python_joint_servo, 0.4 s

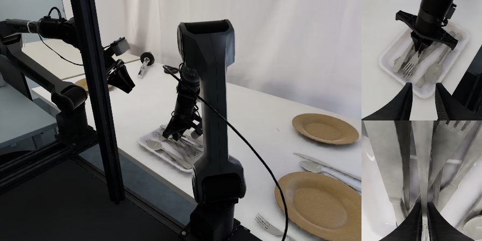R joints 51 107 -54 25 24 114, 209 9 37, 8 31 -95, -99 -11 -11, 5. L joints -67 36 -33 7 47 -13, 114 128 219, 39 -56 -74, -82 -57 0, 25. Camera -320 -487 510, 65 58 -49, 67 -74 0
right.servo_j([0.886, 1.865, -0.934, 0.444, 0.415, 1.985])
right.gripper.move(0.005)
left.servo_j([-1.165, 0.629, -0.571, 0.116, 0.817, -0.234])
left.gripper.move(0.025)

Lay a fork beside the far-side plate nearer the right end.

right.servo_j([0.860, 1.657, -0.854, 0.365, 0.530, 2.043])
right.gripper.move(0.000)
